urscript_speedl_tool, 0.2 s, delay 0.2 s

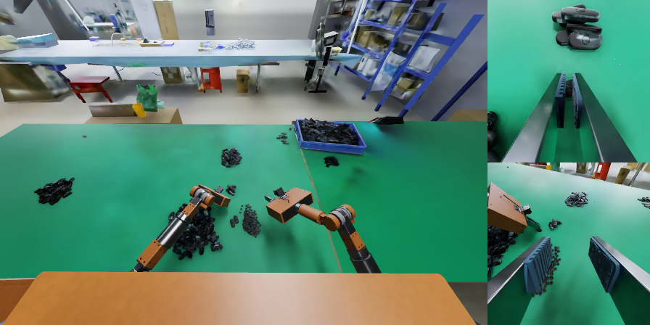R 127 634 403, -45 58 68, 84 0 55, 41. L -121 808 498, 24 86 44, 87 0 -49, 7. Base. Camera 835, 0 72 69, 100 0 0

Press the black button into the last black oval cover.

speedl(in_tool([0.000, 0.000, 0.000, 0.00, 0.00, 0.00]), a=5) # right
rq_move(139) # right
speedl(in_tool([0.002, 0.000, 0.011, 0.00, 0.01, -0.01]), a=5) # left
rq_move(246) # left
set_base([0.000, 0.000, 0.00])
